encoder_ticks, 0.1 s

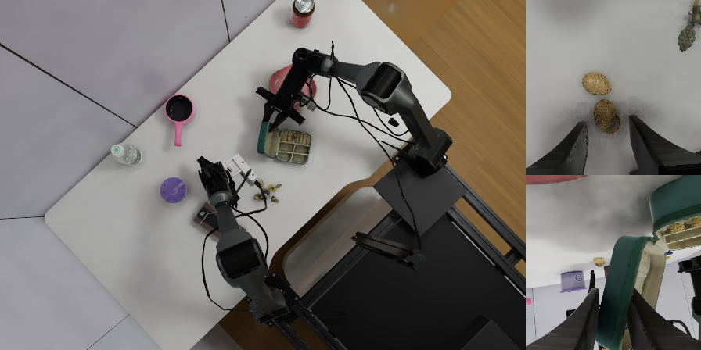R joints 12 132 -85 63 69 62, 366 -43 75, -20 82 -54, -98 -13 17, 23. L joints -21 118 -73 2 49 70, 349 171 30, 0 1 -100, -100 3 0, 36. Camera 216 134 1436, 4 -5 -100, -69 -72 0
2186,3545,1084,2768,2837,2751,23,1814,3392,1218,2071,2609,2839,36

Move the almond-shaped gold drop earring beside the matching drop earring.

2186,3545,1084,2768,2837,2751,21,1810,3407,1230,2069,2575,2845,37
